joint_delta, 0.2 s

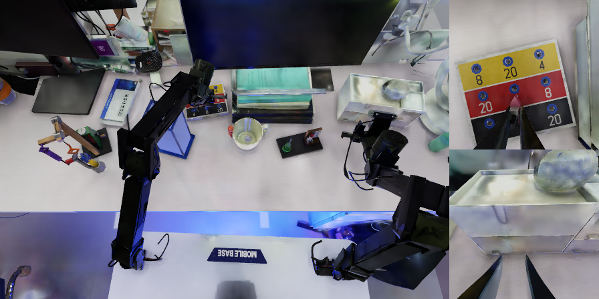R joints -17 101 40 39 -8 -2, 444 -410 66, 90 -12 -42, -14 -99 0, 27. L joints -17 138 122 -48 -10 -17, 536 136 47, 42 0 -91, 0 -100 0, 11. Camera 7 5 866, 38 5 -92, 5 -100 -4

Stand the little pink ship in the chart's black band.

R500500500500500500501 L493501506513478480489
